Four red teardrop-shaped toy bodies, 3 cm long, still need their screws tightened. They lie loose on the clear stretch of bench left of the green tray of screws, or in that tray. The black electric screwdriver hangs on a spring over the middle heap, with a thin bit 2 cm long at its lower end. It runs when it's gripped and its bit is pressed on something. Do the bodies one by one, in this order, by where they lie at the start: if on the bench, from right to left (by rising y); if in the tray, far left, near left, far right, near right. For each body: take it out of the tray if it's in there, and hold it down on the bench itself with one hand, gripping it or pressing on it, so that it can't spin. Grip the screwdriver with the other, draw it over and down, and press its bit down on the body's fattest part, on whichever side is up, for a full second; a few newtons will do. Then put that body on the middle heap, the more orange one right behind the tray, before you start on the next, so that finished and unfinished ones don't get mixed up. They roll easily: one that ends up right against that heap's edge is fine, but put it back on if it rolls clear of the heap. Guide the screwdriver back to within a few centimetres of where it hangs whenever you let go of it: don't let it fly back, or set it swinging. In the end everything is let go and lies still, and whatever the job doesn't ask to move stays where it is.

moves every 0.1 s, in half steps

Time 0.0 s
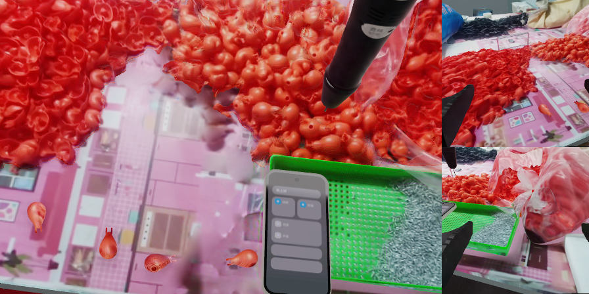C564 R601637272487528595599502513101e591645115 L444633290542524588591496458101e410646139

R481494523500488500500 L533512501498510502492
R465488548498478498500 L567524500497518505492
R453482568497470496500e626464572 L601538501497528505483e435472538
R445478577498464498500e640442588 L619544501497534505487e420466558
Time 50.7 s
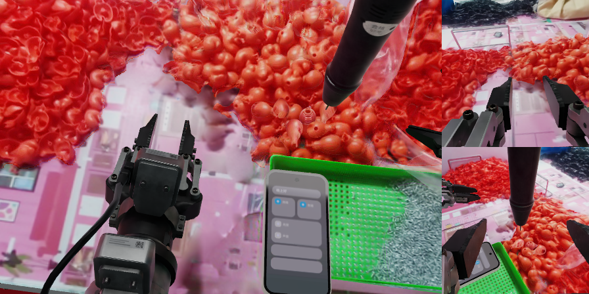C564 R562624323422537550555501584078e637605196 L503650327512532594599499488030e410644226

hold
hold
hold
hold
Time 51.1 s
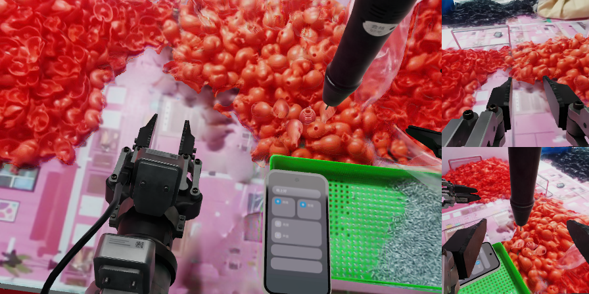C564 R562624323422537550555501584078e637605196 L503650327512532594599499488030e410644226

hold
hold
hold
hold
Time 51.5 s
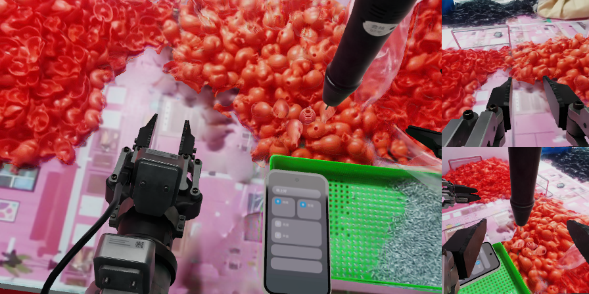C564 R562624323422537550555501584078e637605196 L503650327512532594599499488030e410644226

done
